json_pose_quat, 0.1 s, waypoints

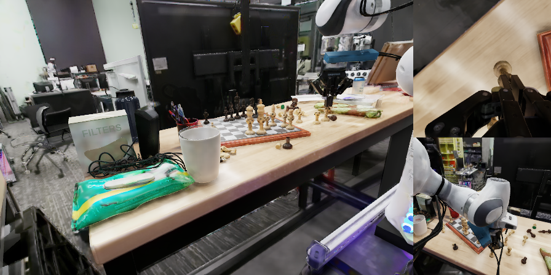R 329 -178 111, 1 0 -100, 65 76 1, 9. Camera -73 577 266, 82 -48 -32, -53 -85 -8
{"arm": {"position": [0.329, -0.178, 0.111], "rotation": [0.005, 0.344, 0.939, 0.002], "gripper": 0.009}}

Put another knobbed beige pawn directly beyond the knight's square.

{"arm": {"position": [0.324, -0.170, 0.116], "rotation": [0.000, 0.338, 0.941, 0.002], "gripper": 0.000}}
